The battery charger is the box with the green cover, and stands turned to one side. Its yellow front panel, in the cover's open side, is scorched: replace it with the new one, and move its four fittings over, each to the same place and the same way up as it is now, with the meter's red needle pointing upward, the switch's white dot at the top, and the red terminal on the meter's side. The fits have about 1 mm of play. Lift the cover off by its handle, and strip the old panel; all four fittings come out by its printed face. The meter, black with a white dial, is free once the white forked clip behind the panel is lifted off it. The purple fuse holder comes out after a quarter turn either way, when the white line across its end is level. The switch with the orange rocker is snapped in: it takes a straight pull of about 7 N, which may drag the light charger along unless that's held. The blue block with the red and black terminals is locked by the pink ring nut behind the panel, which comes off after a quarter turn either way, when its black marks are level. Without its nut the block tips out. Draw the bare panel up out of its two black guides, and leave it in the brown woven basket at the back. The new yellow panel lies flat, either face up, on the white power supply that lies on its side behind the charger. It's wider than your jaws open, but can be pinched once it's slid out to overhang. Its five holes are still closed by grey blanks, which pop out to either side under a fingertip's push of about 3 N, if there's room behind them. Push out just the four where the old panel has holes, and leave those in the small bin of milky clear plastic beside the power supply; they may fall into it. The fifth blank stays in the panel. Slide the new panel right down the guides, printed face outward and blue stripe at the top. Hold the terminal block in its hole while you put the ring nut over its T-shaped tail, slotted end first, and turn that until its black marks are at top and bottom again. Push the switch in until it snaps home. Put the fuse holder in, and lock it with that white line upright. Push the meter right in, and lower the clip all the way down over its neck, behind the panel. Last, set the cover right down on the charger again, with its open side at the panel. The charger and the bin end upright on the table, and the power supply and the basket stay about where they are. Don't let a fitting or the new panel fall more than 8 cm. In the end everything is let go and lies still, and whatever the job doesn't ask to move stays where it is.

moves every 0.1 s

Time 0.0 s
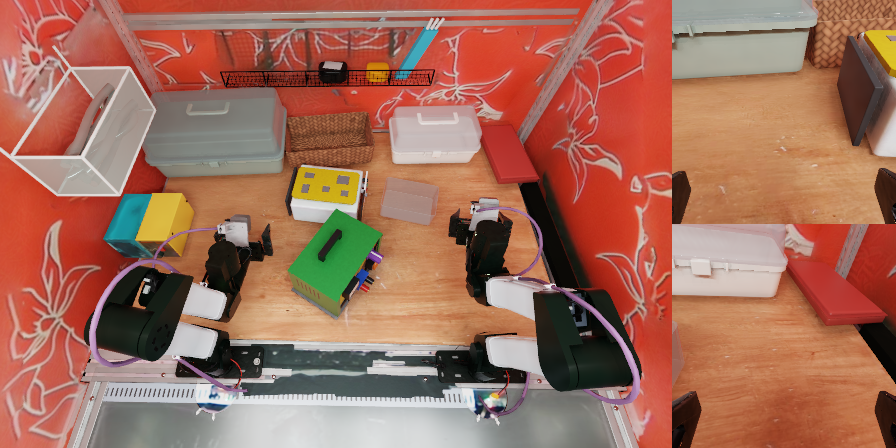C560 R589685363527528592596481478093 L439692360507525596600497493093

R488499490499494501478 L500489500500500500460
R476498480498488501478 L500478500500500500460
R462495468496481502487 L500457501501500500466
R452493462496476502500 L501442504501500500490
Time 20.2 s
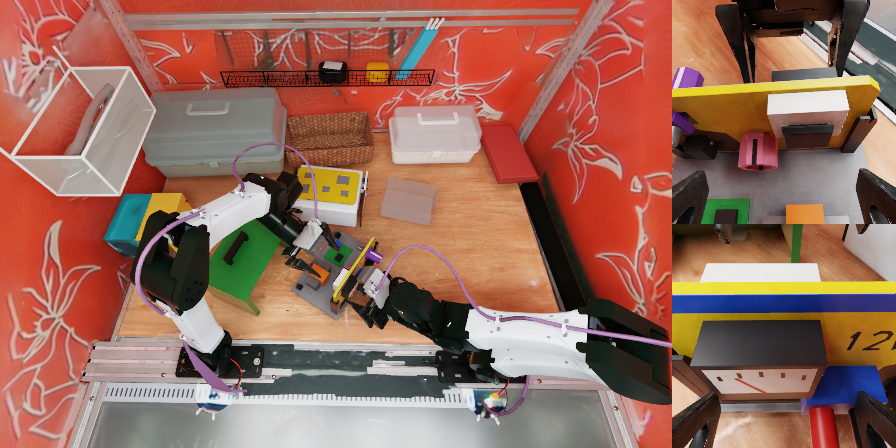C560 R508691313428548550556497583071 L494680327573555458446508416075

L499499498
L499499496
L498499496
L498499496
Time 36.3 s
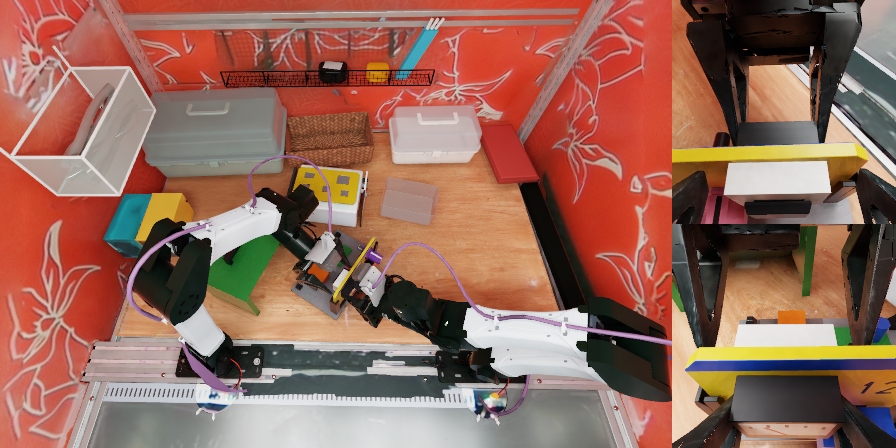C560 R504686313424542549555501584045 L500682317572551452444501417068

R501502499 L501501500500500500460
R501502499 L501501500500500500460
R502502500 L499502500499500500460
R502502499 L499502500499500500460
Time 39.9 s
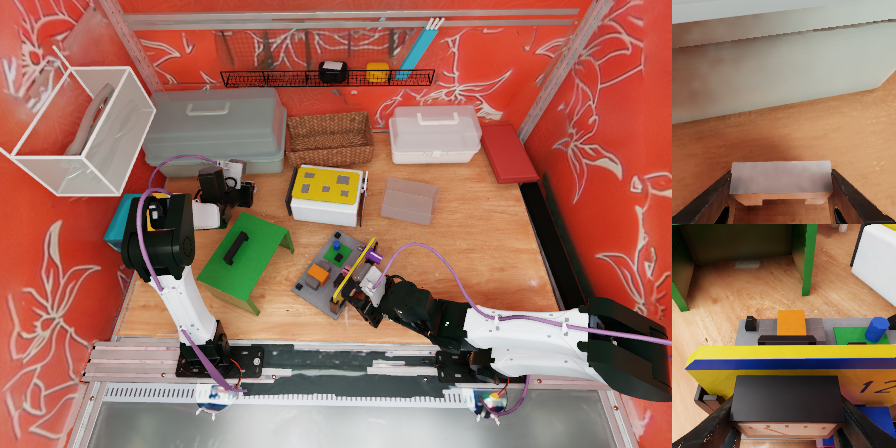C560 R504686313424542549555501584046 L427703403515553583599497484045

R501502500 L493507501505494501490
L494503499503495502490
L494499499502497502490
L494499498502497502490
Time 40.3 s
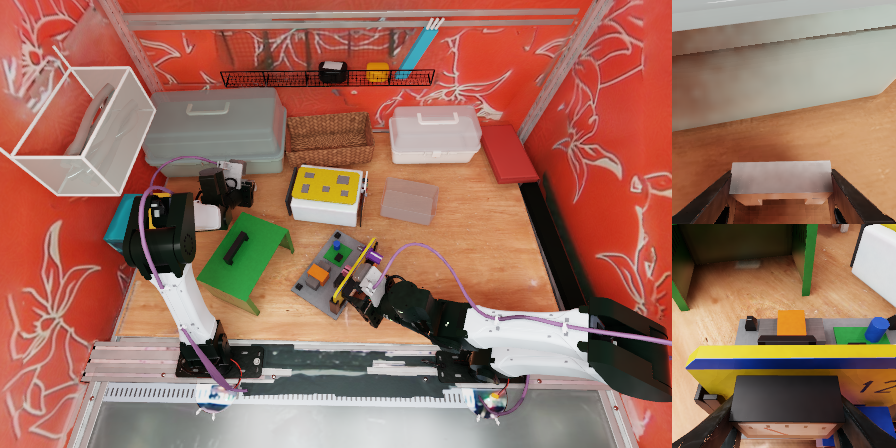C560 R504686313424542549554500584046 L427703404515551585599498484045

L494499499502497502490
L495500499502497502490
L495500498502497502490
L495500498502497502490
L494500498502496502490
L495500498502497502490
L494500498502497502490
L494500498502496502490
L495500498502497502490
L495500498502497502490
L494500498502496502490
L494500499502496502490
L494500499502497502532
L494500498502496502532
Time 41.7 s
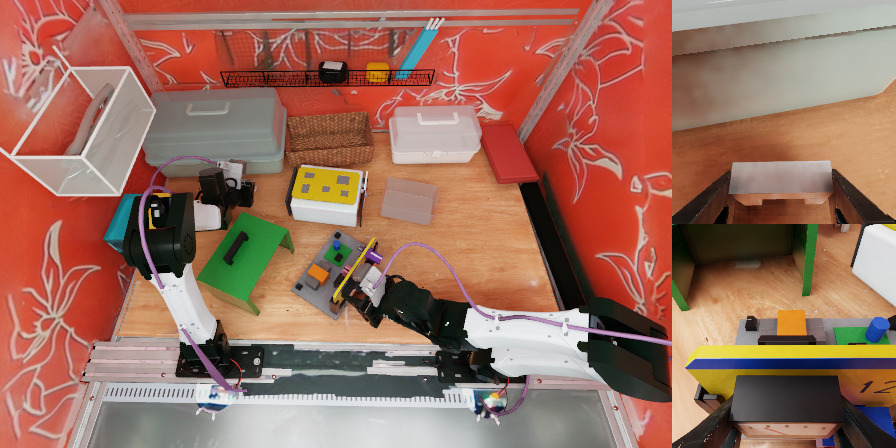C560 R504686313424542549554500584046 L427704404515551584599497484060

L494500498502496502530
L495499499502497502500
L494498499502497502500
L494498499503496502500
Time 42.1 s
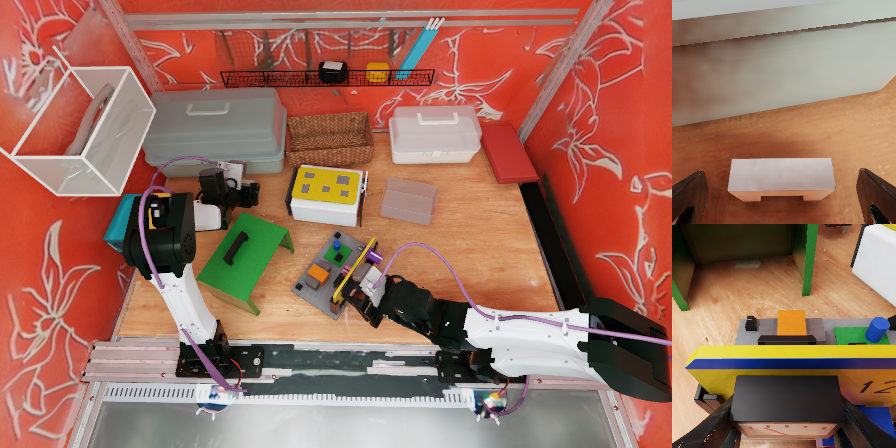C560 R504686313424542549554500584046 L427704403515552584599497484075

L494497500503497502500
L494483498504497502500
L493469495504497502500
L494450494504497502500
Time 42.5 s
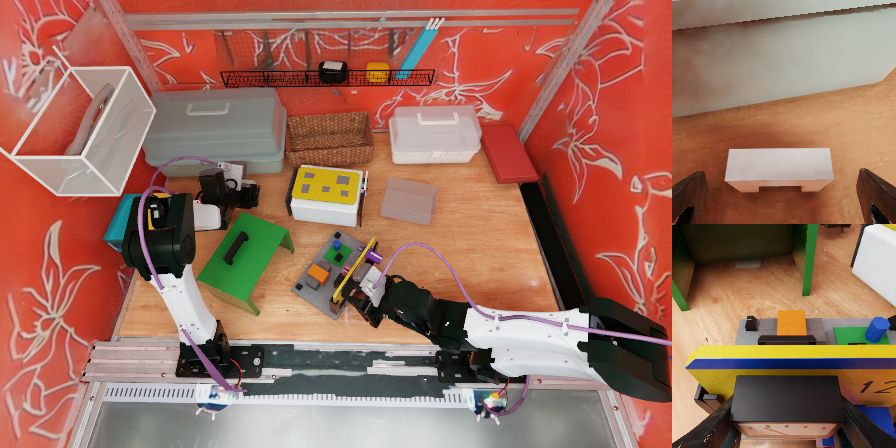C560 R504686313424542549554500584046 L427704402515555582599497484075

L494429495506497502500
L502413497505501504500
L509405499503505506500
L533429490499519511500
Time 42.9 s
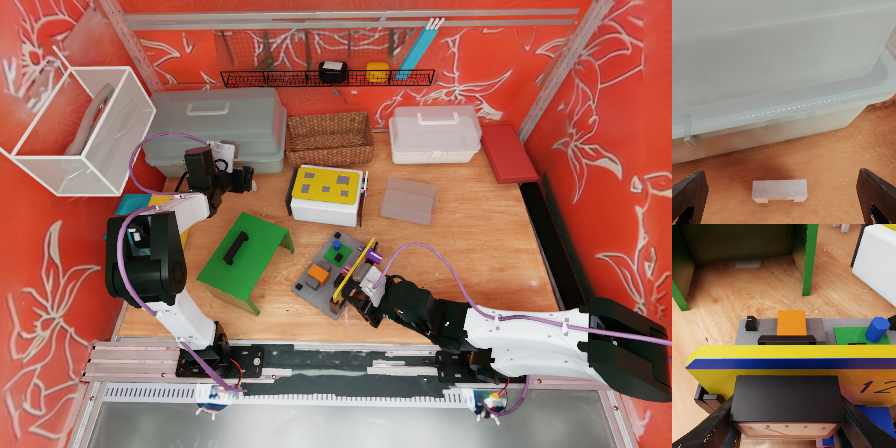C560 R504686313424542549554500584046 L428679402516552584598500481075

L554460476494531516500
L571497460490542519500
L575516452489547520500
L570513447493549519500
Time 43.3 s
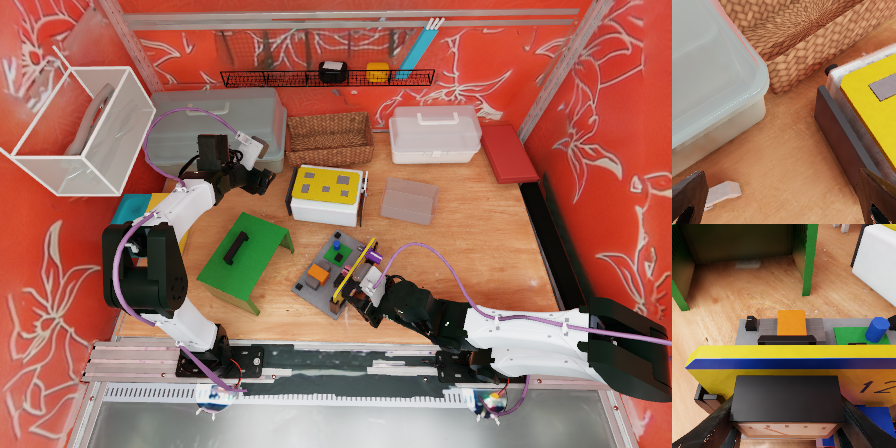C560 R504686313424542549554500584046 L449677392539564566582508444075

L567504447498550516500
L565497444502552513500
L562494440504554510500
L557490433505554506500
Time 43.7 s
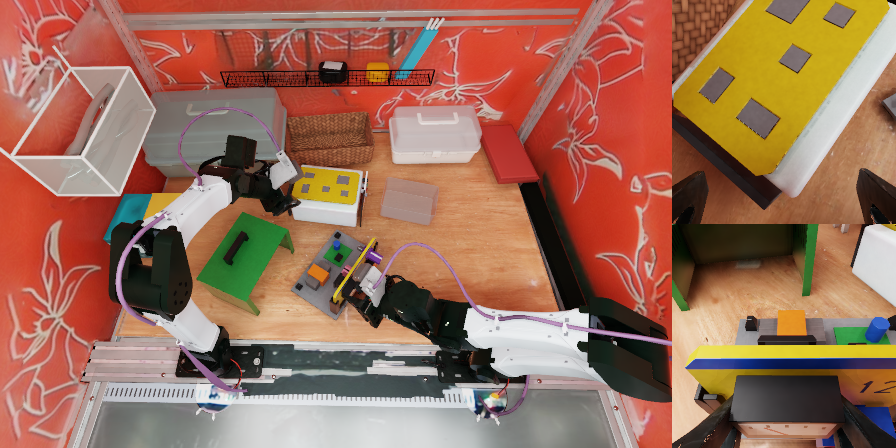C560 R504686313424542549554500584046 L470679376558573537542512410075

L554487429505555503500
L549483424506555499500
L546479420506555496500
L540481416506555491500
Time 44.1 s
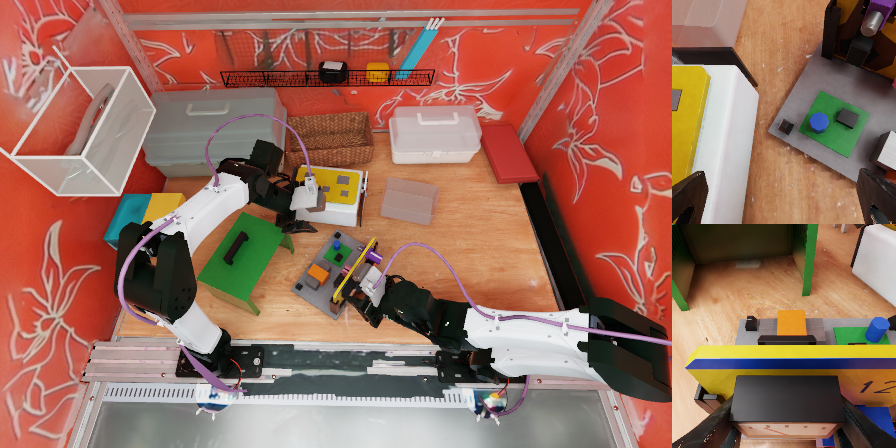C560 R504686313424542549554500584046 L487677354569573503490513401075

L536482413505554488500
L525506430504543488500
L516528448504531489500
L506542471503518492500
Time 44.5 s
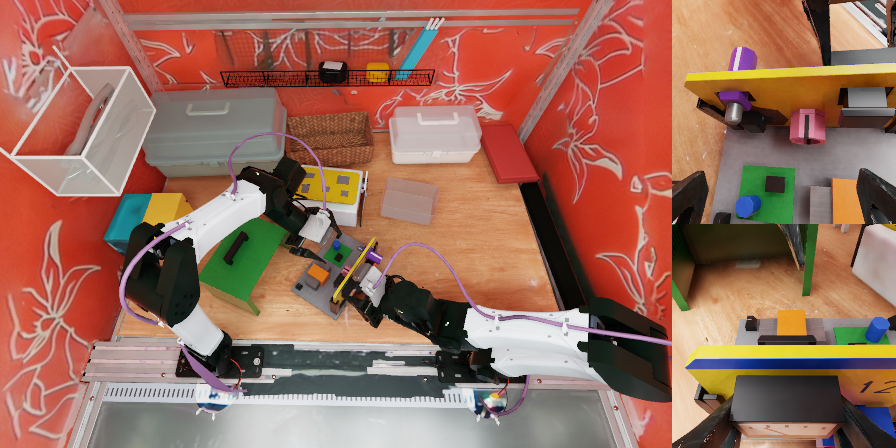C560 R504686313424542549554500584046 L495679334570566474452517414075

L502547485502509495500
L503530499504505496500
L504516502505502496500
L504507502504502497500
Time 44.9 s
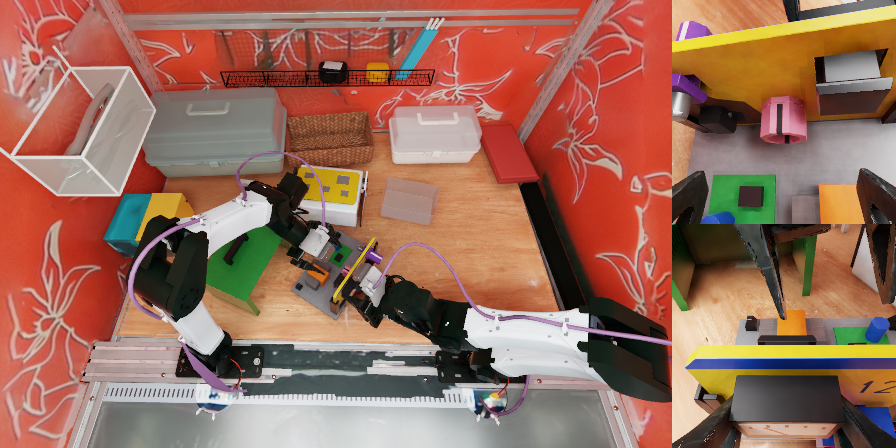C560 R504686313424542549554500584046 L496687332570565471448520417075

L502505499502501498500
L501505497
L501505497
L500505496
L500505496
L500505496
L500505496
L500505496
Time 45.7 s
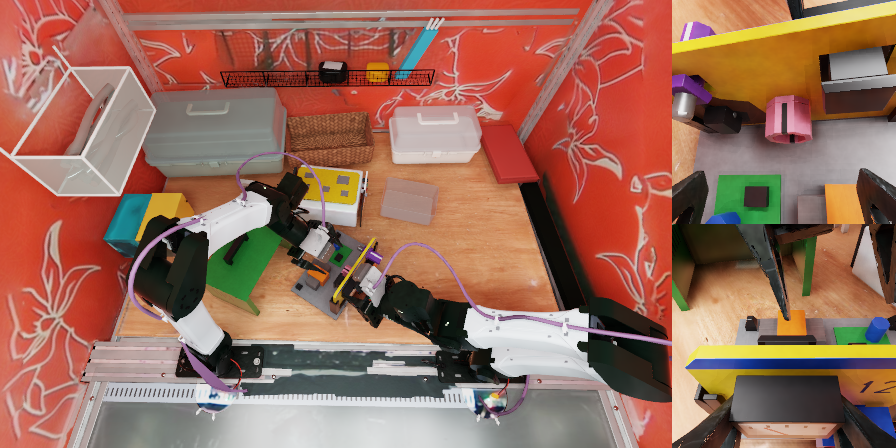C560 R504686313424542549554500584046 L496687332571565472448521417075

L500505497
L501503498
hold
hold
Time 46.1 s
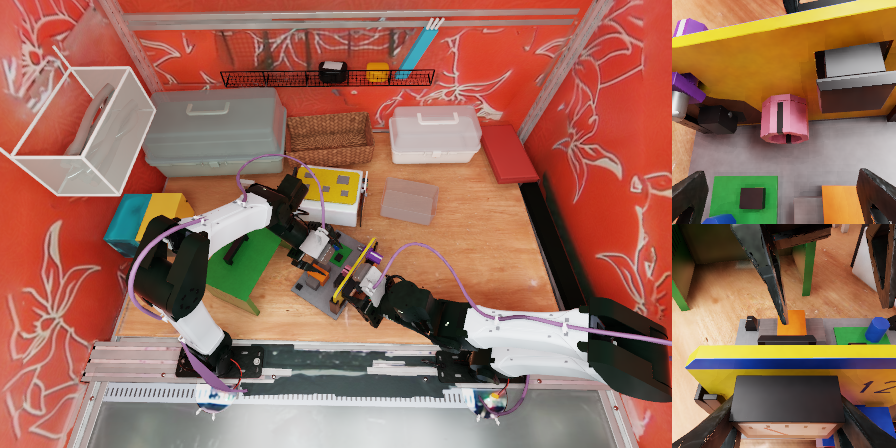C560 R504686313424542549554500584046 L496688332571564472448521417075

hold
hold
L504507497501500503481
L507514496501499506481
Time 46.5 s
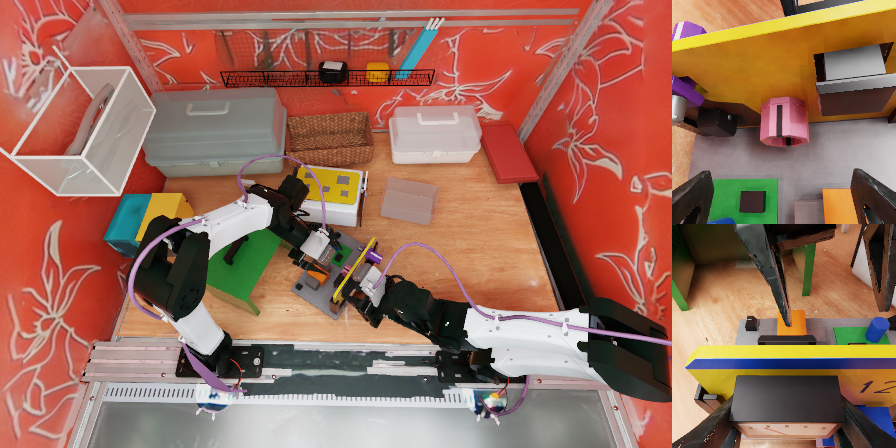C560 R504686313424542549554500584046 L497689331571564471447522418063

L509516495502499506487
L509517499502497506500
L507517503502496505500
L508517504502496504500
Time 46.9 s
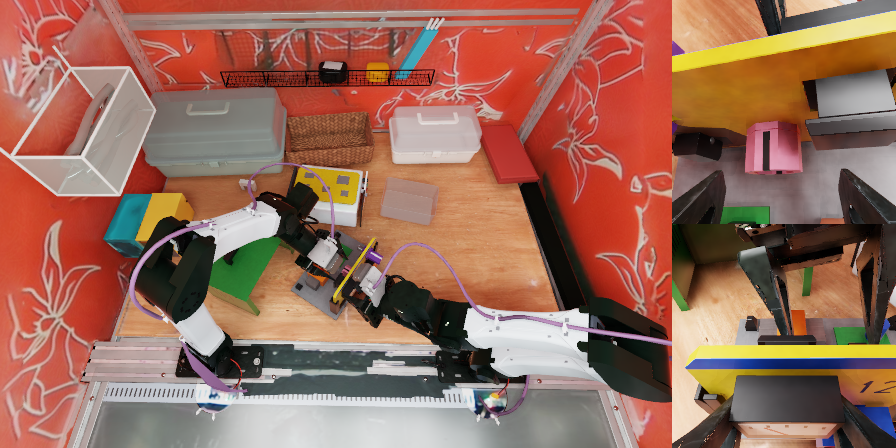C560 R504686313424542549554500584046 L500692328570565470445521419057

L508518504501496504500
L509518503501496504500
L505514505502496504500
L502510507502496504500
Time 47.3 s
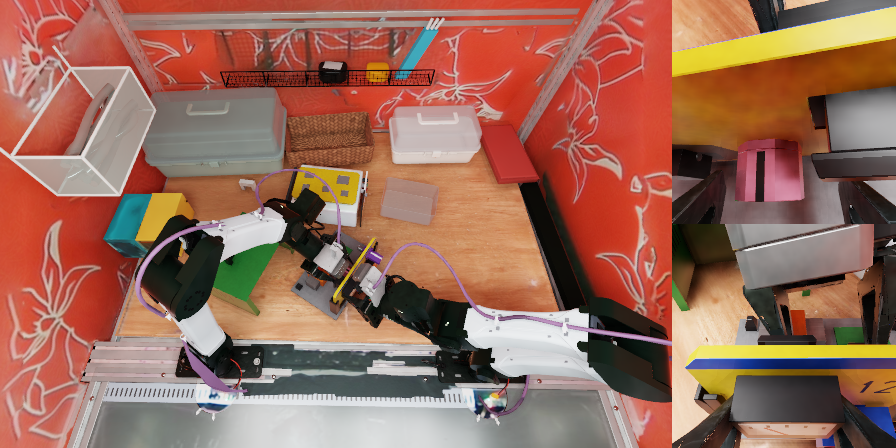C560 R504686313424542549554500584046 L503695327570565470446521419057

L501504507502497503500
L501501506501499501500
L500502505
L500502505
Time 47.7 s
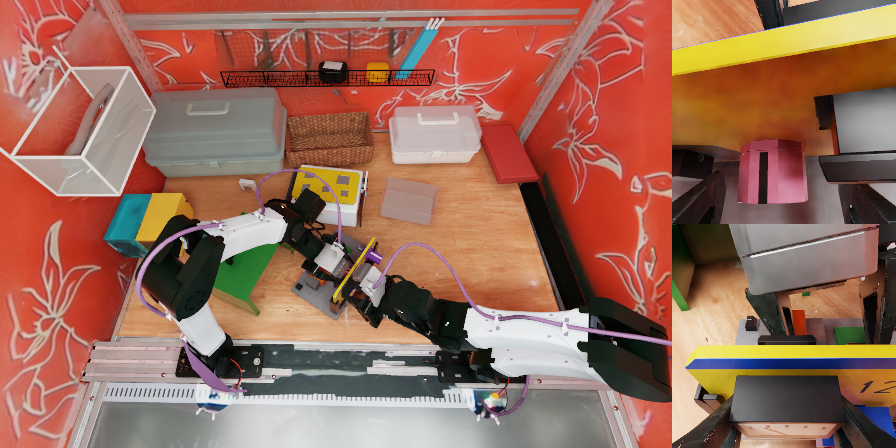C560 R504686313424542549554500584046 L504695327570565470446521419057

L500501505
L501500505
L501500505
L501500505
L500500505
L500500505
L501500505
L501500505
L501500505
L501500505
L501499505
L502495511504497501500
L503491516507496501500
L503491516507496501500
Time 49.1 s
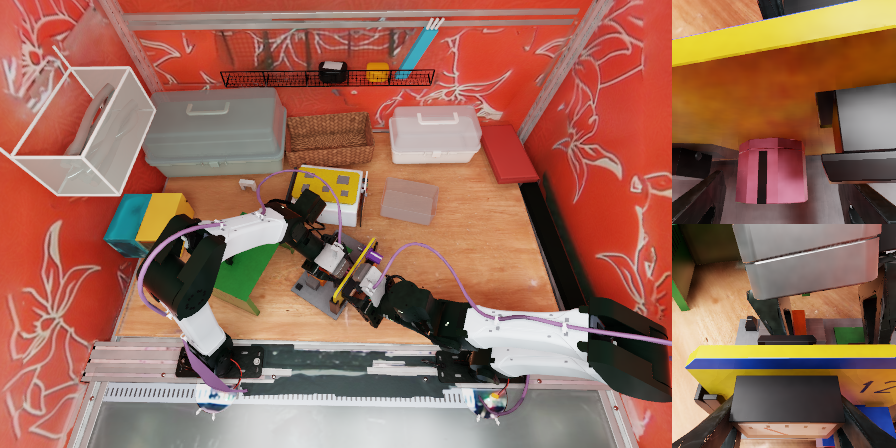C560 R504686313424542549554500584046 L504696327570565471446521418057

L503491515506496501500
L502495508503498501500
L500499501501500500500
hold
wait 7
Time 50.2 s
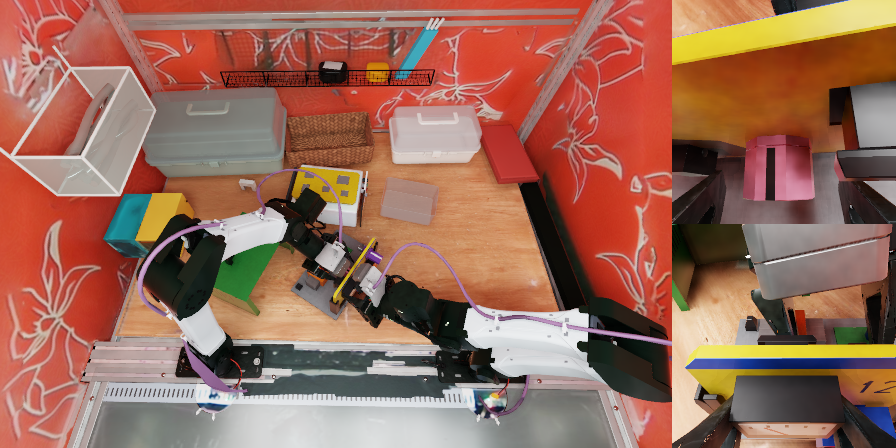C560 R504686313424542549554500584046 L504696328570566471447521418057

L500499501500500500460
L500499501500500500460
L500499501500500500460
L500499501500500500468
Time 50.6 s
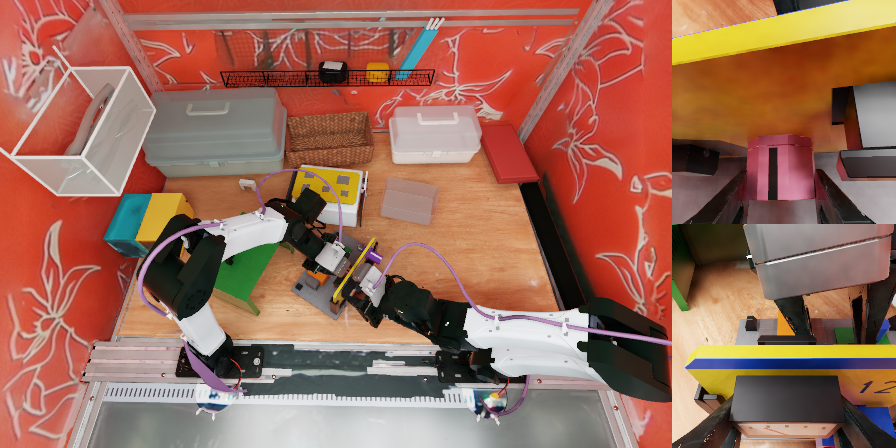C560 R504686313423542549554500584046 L504696328570566472447522418033

L499499500500500501468
L499499500500500501468
hold
hold
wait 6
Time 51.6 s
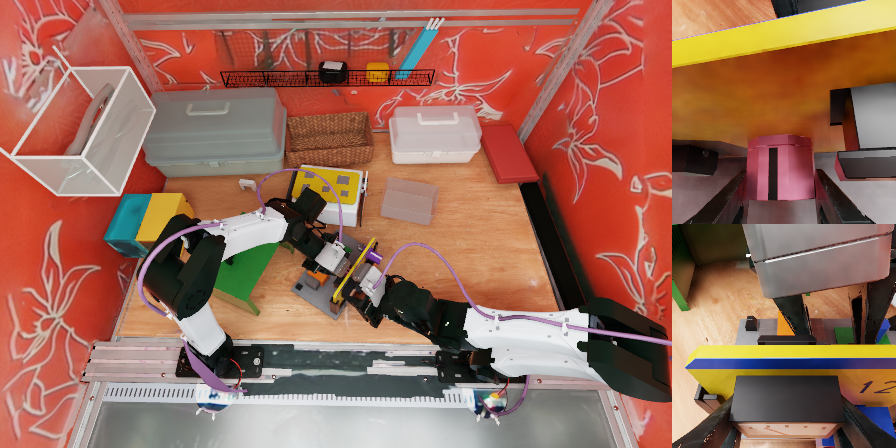C560 R504686313423542549554500584046 L504696328570566471446521418033

hold
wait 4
R501500498500502499490
R502501496501503498490
R503501494501505498490
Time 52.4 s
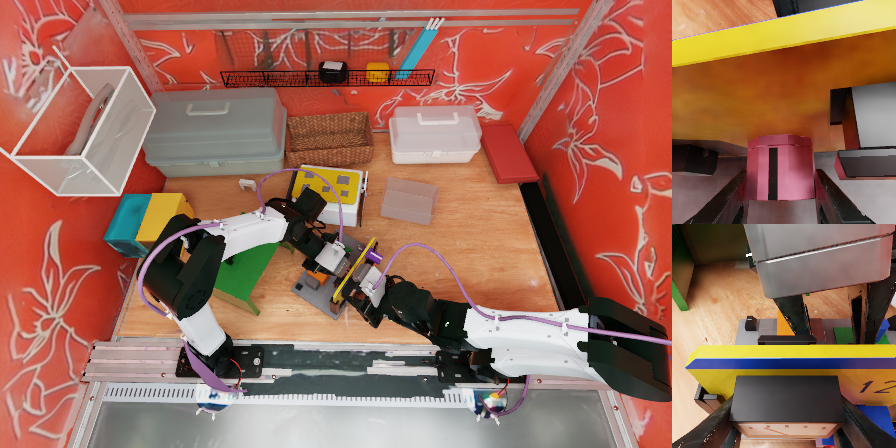C560 R504686313424542550555500584046 L504696328569566471446521418033

R505501494501507498490
R506501494500508499490
R507501493499509499490
R505501494499510500490
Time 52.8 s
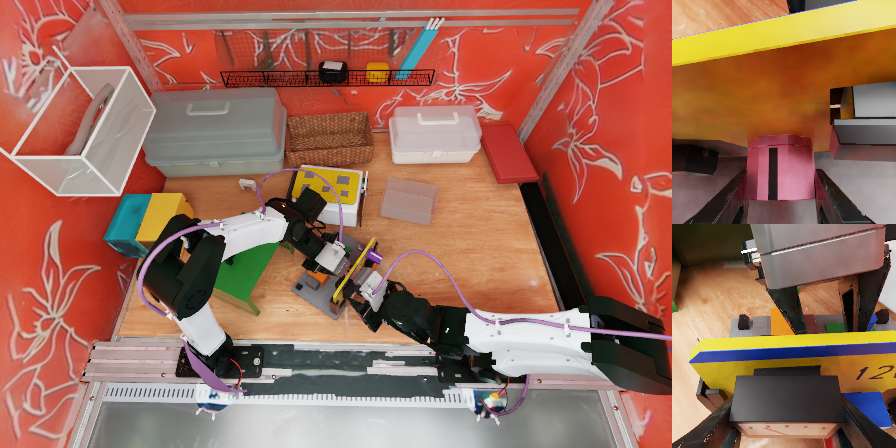C560 R505686311429541556561498579046 L504696328569566472446521418033

R504501494500510501490
R502501496500508502490
R502501498499505501490
R501501498499503501490
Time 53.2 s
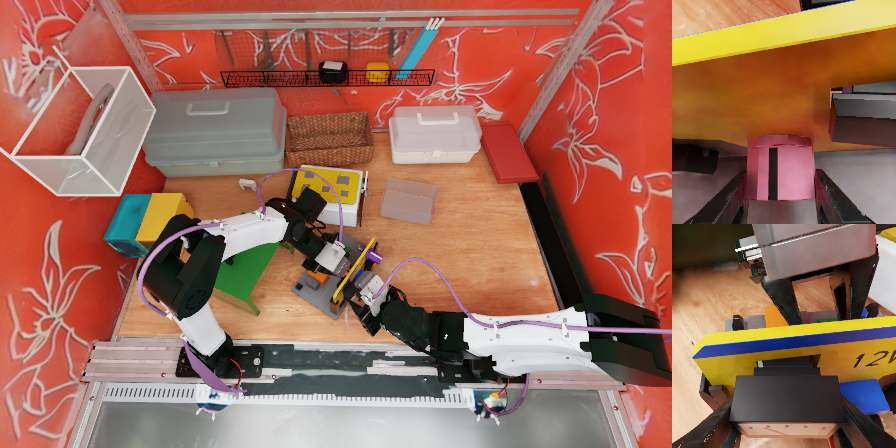C560 R505686310432540561566498575046 L504696328569566472446521418033

R501501498
R501501498
R500501498
R500501498
R500501498
R500501498
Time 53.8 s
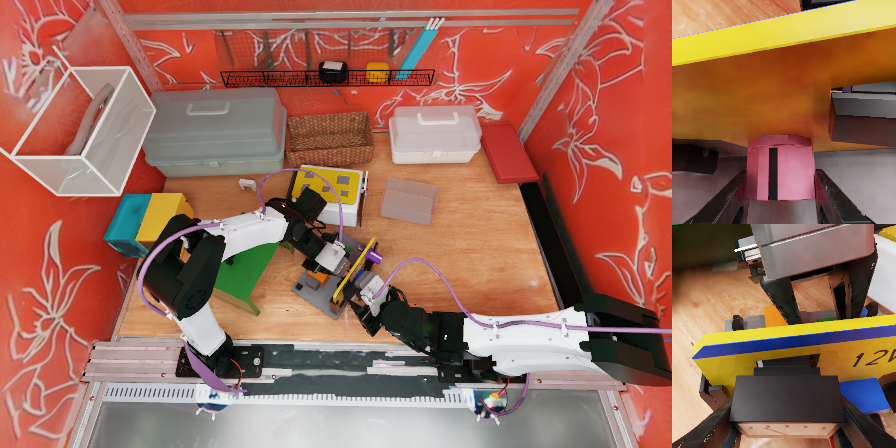C560 R505686310432540561566498575046 L504696328569566472446521418033

R500501498
R500501498
hold
hold
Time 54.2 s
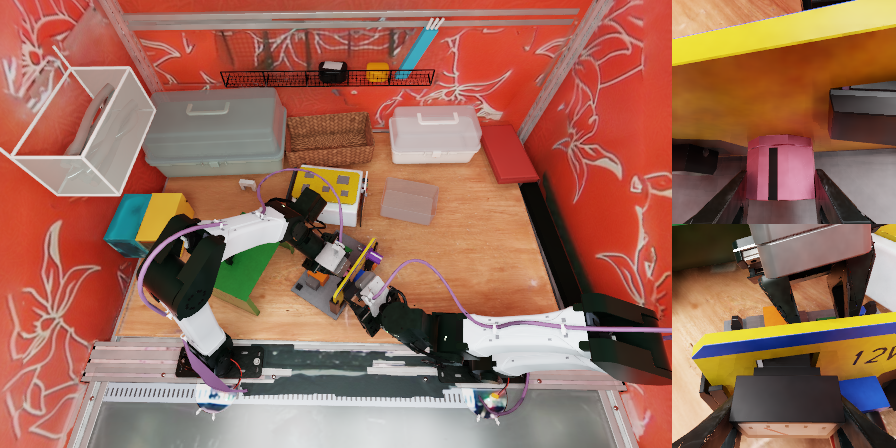C560 R506686310433540562567499574046 L504696328569566472446521418033

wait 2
R499501500
R497502501499501501490
R496502499499500501490
R495500497
R494499495500498502490
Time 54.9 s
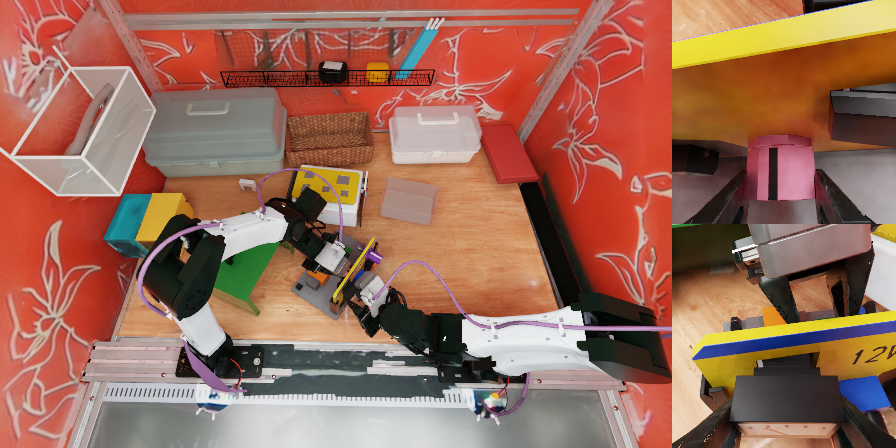C560 R505686310433539563568499573046 L504696328569566472446521418033

R493500494
R493499494499498502490
R493499494499497502490
R494499494499496501490
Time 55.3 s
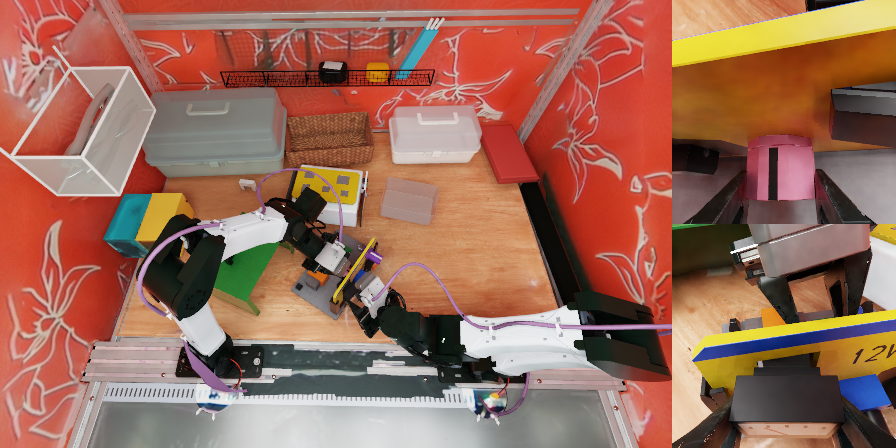C560 R505686310434539564569499572046 L504696328569566472446521418033

R494499494499496501490
R494499494499496501490
R494500494499496501490
R494500494499496501490
R494499494499496501490
R494499495499496501490
R494499494499496501490
R494500494499496501490
R494499494499496501490
R494499494499496501490
R494499495499496501490
R494500494499496501490
R494501497499498501490
R495502499500500501490
R493502497500499501490
R493502495500497501490
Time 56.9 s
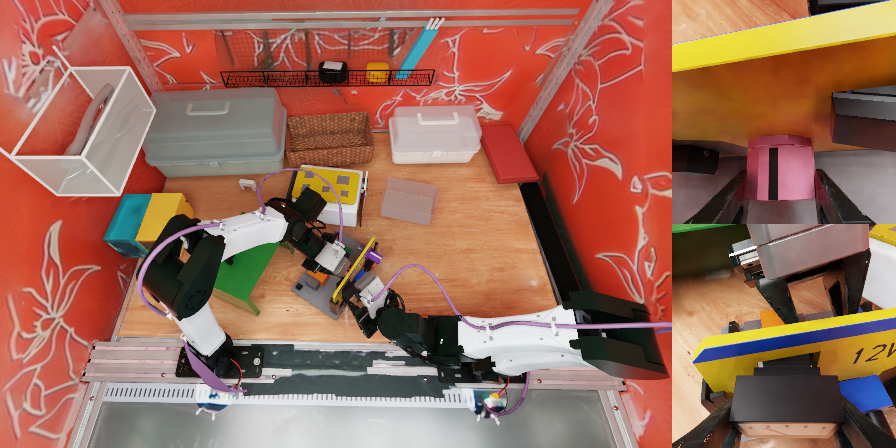C560 R505686310435538566571500571046 L504696328569566472446521418033

R492502493499496501490
R491502491499495501490
R491502491499495501490
R491502491499494500490
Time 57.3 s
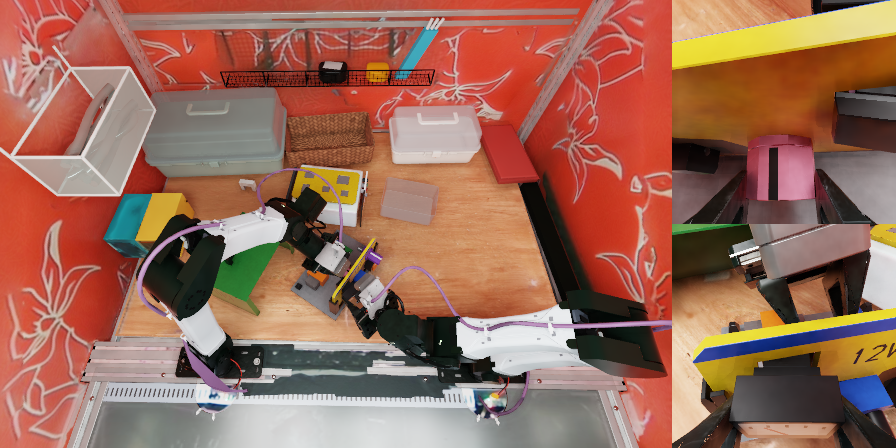C560 R505686310435537567571500570046 L504696328569566472446521418033

R492502491498494500490
R492502492498494500490
R492502492498494500490
R492502492498494500490
R492502492498494500490
R492502492498494500490
R492502492498494500490
R492502492498494500490
R492502492498494500490
R492502492498494500490
R492502492498494500490
R492502492498494500490
R492502492498494500490
R493502495499496500490
R495503497499499501490
R493504496499498501490
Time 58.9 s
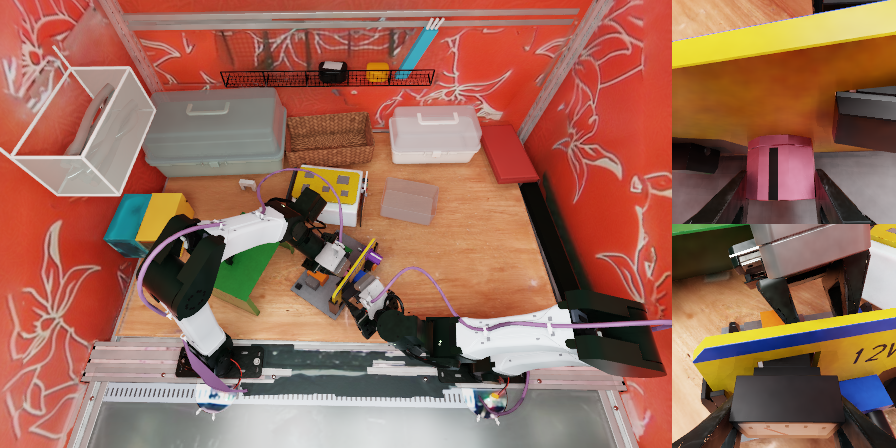C560 R504686310435536567572500569046 L504696328569566472446521418033

R492503494499497501490
R491503492499496501490
R490503490498495501490
R491503490498494500490
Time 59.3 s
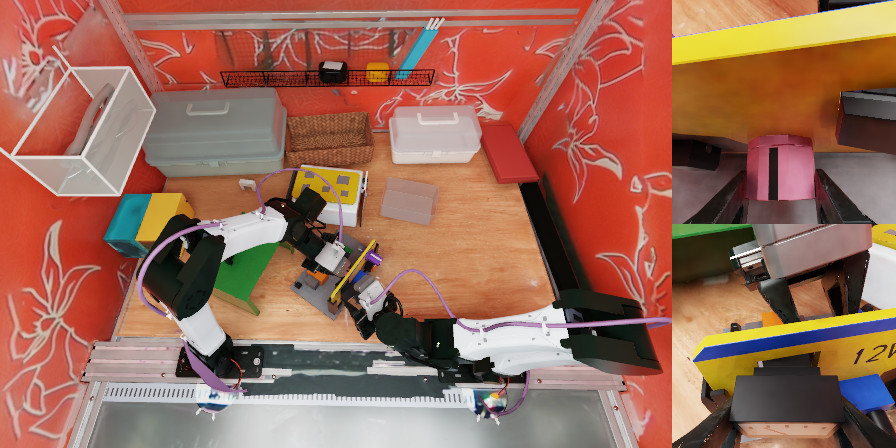C560 R504686310436535568573500568046 L503696328569566472446521418033

R491503491498494500490
R491503491498494500490
R491503491498494500490
R491503491498494500490
R491503491498494500490
R491503491498494500490
R491503491498493500490
R491503491498493500490
R491503491498493500490
R491503491498493500490
R491503491498493500490
R491503491498493500490
R491503491498493500490
R491503491498493500490
R493503492498495500490
R494503493497496500490
R493503492497496501490
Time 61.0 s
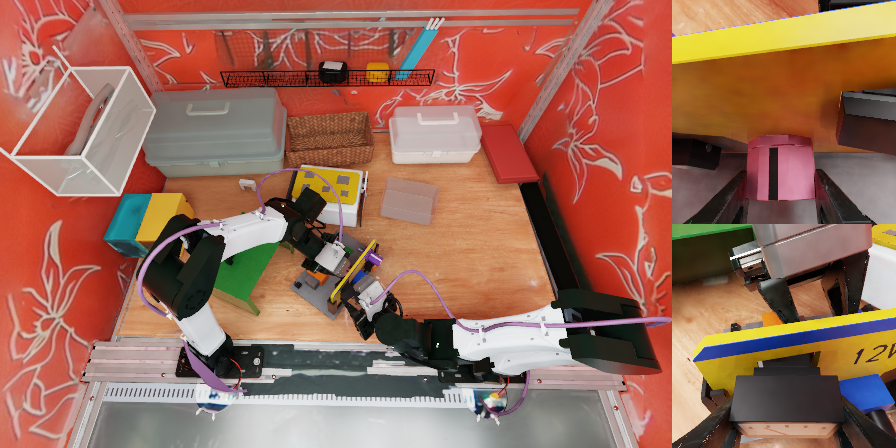C560 R504686310436535568573501568046 L503696328569566471446521418033

R492503490497495501490
R492503490498495501490
R492503491498494500490
R492503491498494500490
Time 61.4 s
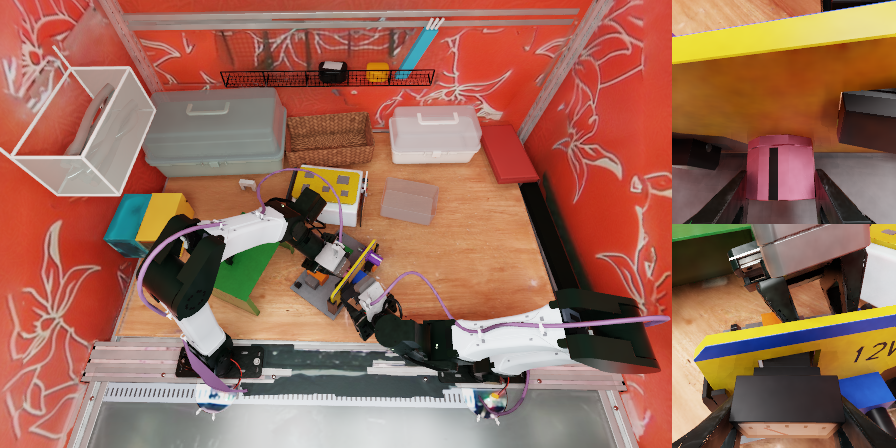C560 R504686309437535569574501567046 L503696328569566471446521418033

R492503491497494500490
R492503491497494500490
R492503491498494500490
R492503491498493500490
R492503491498493500490
R492503491498493500490
R492504491498493499490
R492504491498493499490
R492503491498493500490
R492503491498493500490
R492503491498493500490
R492504491498493500490
R493503493498495500490
R494503494498496500490
R493503493498495500490
R492503491498494500490
R492503491498494500490
R492503491498494500490
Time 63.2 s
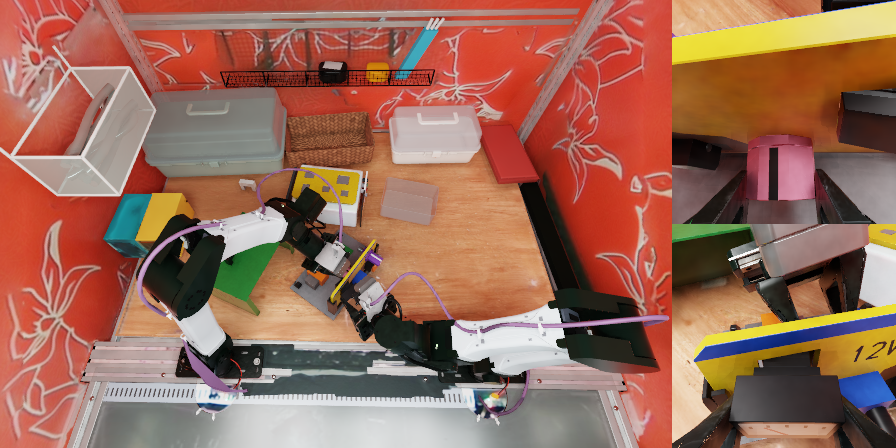C560 R504686309437534570574502567046 L503696328569566471446521418033

R492503491498494500490
R492503491498494500490
R492503491498494500490
R492503491498494500490
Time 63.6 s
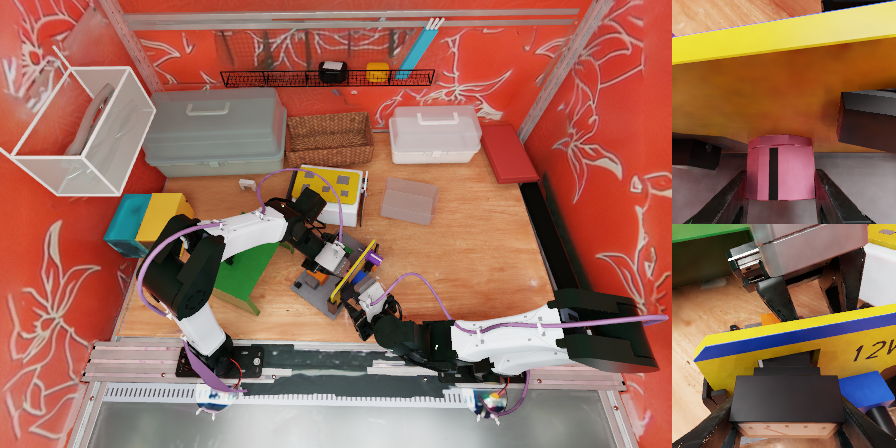C560 R504686309437534570575502566046 L503696328569566471446521418033

R492503491498494499490
R492503491498494499490
R492503491498493499490
R492503492498493499490
R492503492498493499490
R492504491498493499490
R492504491498493499490
R492504491498494499490
R492504491498494499490
R496503493498495499490
R499502495498497498490
R499503495498497498490
R499505495498497497490
R499504495499496497490
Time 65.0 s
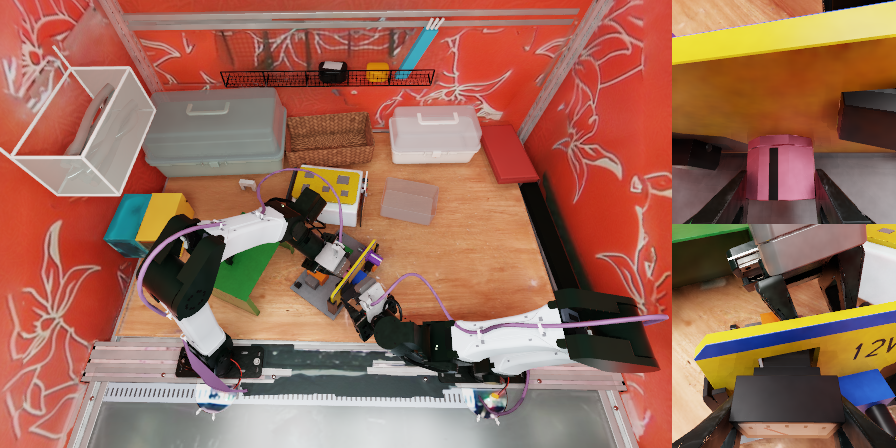C560 R504686309437534570575502566046 L503696328569566472446521418033

R499504495499496497490
R499504495499496497490
R498504496499497497490
R498504496499497497490
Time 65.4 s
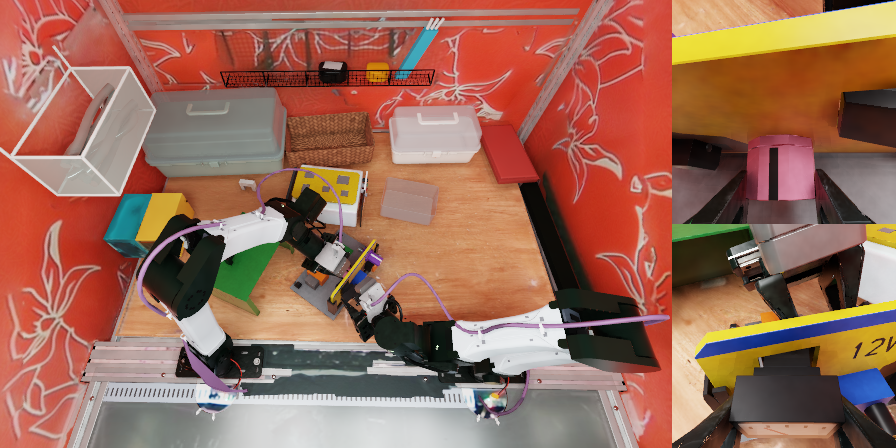C560 R504686309437535570575502566046 L503696328569566472446521418033

R498504496499497497490
R498504496499497497490
R498504496499497497490
R498504496499497497490
R498504496499497497490
R498504496499497497490
R499504497499497497490
R501503498499498497490
R501503498499498497490
R500503497499498497490
R501503499500499498490
R502503501501500498490
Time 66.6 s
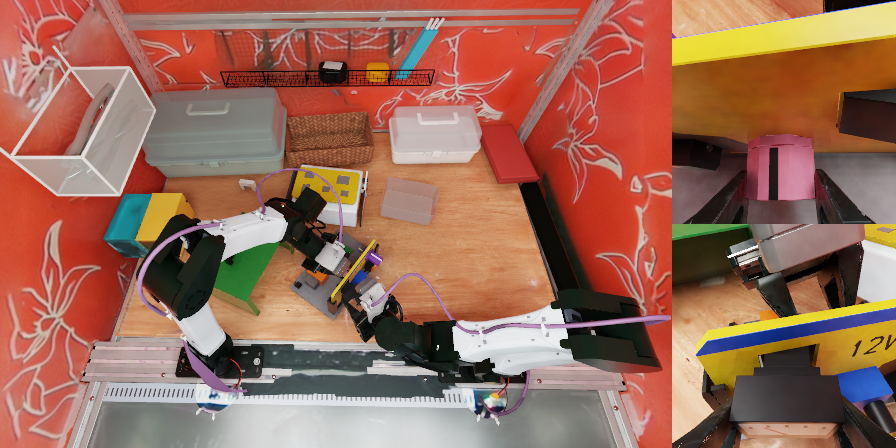C560 R505686309438535570575501566046 L504696328569566472446521418033

R503503502501502498490
R504503504501503497490
R504503504502503497490
R505503506502504497490
R505503506502504497490
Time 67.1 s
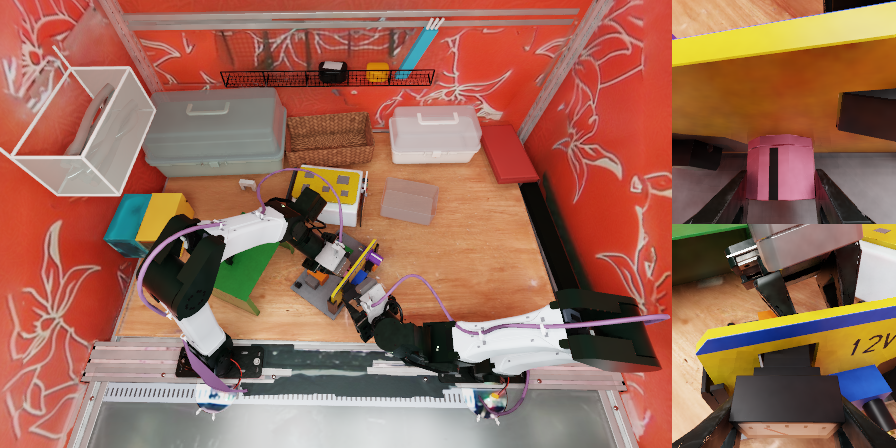C560 R505686309438534571576501565046 L504696328569566472446522418033

R504502505501503498490
R506502502501502497490
R508502500500501496490
R509502499500501496490
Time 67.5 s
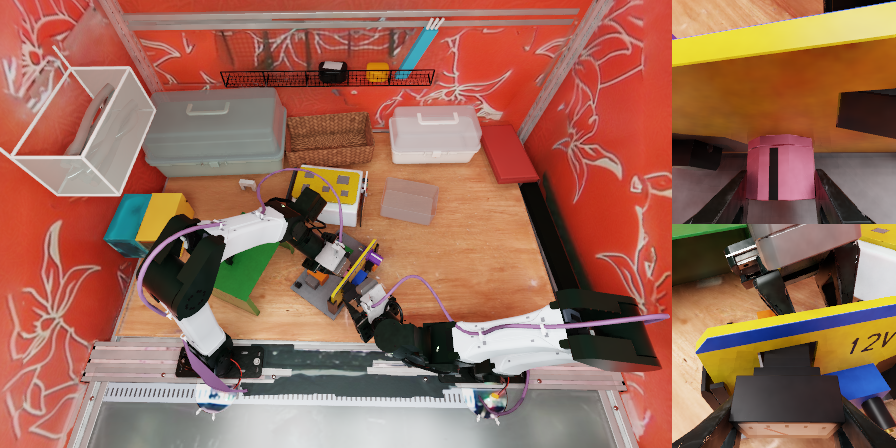C560 R505686309439535571576501565046 L504696328569566472446522418033

R510502498499501496490
R509502497499501496490
R508502497499500497490
R506502498
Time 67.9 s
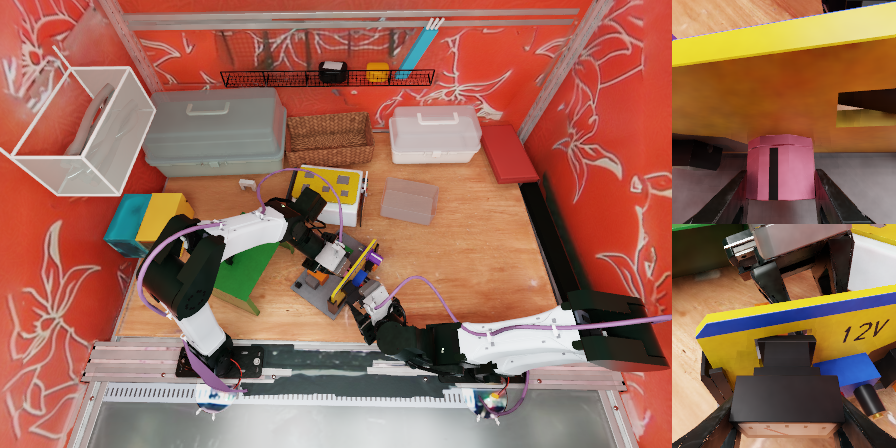C560 R507686307440537571576500565046 L504696328569566472446522418033

R504502499
R502502500
R502502500
hold
